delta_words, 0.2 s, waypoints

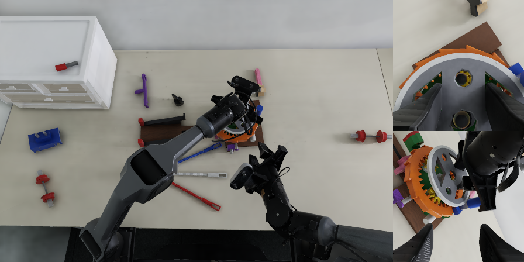R 136 788 248, -13 48 87, 46 -75 48, 41. L 102 861 418, 19 89 42, 88 4 -47, 38. Camera 989, -4 93 37, 100 4 0

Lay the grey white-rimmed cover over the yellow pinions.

R right 0 open 1 L left 1 down 4 tipright 1 close 38
